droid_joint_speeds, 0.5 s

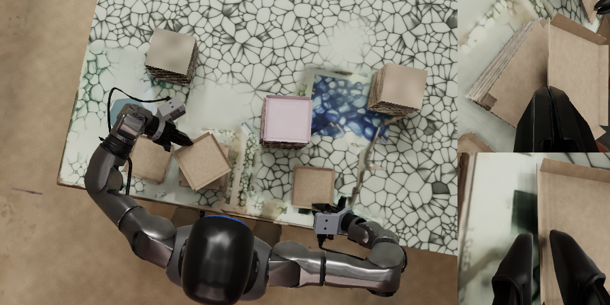R joints -40 -103 96 3 7 -53 3, 127 -226 13, 18 66 -73, 95 6 30, 13. L joints -50 64 -27 6 -46 77 -75, 235 126 95, -14 -79 -60, -53 -45 72, 0. Camera 122 10 1201, 9 1 -100, 17 -99 0

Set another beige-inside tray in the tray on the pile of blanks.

[0.00, 0.00, -0.01, 0.00, 0.00, 0.00, 0.00, 0.83, 0.00, 0.00, 0.00, 0.00, 0.00, 0.00, 0.00, 1.00]
